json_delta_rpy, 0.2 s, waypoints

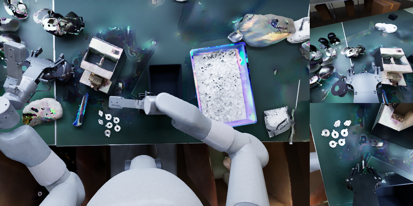R 288 31 37, 0 30 -95, 100 0 0, 29. L 459 336 188, 78 -20 -59, -26 -97 -1, 71. Camera 301 6 877, -1 -6 -100, 1 -100 6

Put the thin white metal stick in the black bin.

{"right": {"position": {"x": 4.0, "y": 2.1, "z": -8.0}, "rotation": {"roll": -0.1, "pitch": -0.1, "yaw": 1.4}, "grip": 0.40}}
